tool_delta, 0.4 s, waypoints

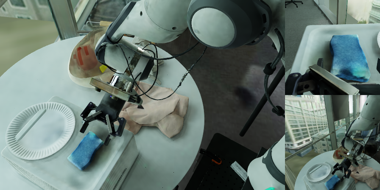R -161 695 358, -46 38 -80, -87 1 50, 87. Camera 876, 0 79 61, 100 0 0

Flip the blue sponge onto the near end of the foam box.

R543500436499490500499
